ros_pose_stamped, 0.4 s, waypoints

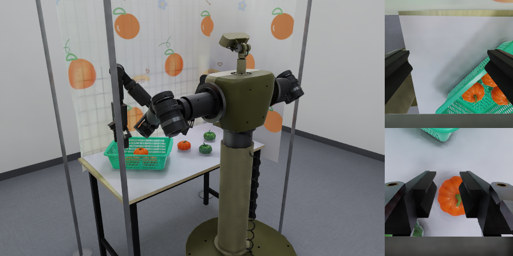R 460 -33 130, 9 42 -91, 98 -18 1, 26. L 337 430 211, 0 3 -100, 100 -1 0, 78. Camera -824 960 746, 72 -60 -34, -64 -77 0
right_pose: {position: {x: 0.4602, y: -0.0330, z: 0.1298}, orientation: {x: -0.748, y: -0.627, z: -0.171, w: 0.135}}
right_gripper: {position: 0.0265}
left_pose: {position: {x: 0.3371, y: 0.4297, z: 0.2109}, orientation: {x: -0.711, y: -0.703, z: -0.010, w: 0.008}}
left_gripper: {position: 0.0776}

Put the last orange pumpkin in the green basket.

right_pose: {position: {x: 0.4643, y: -0.1063, z: 0.1084}, orientation: {x: -0.776, y: -0.606, z: -0.139, w: 0.104}}
right_gripper: {position: 0.0281}
left_pose: {position: {x: 0.3373, y: 0.4300, z: 0.2109}, orientation: {x: -0.711, y: -0.703, z: -0.011, w: 0.008}}
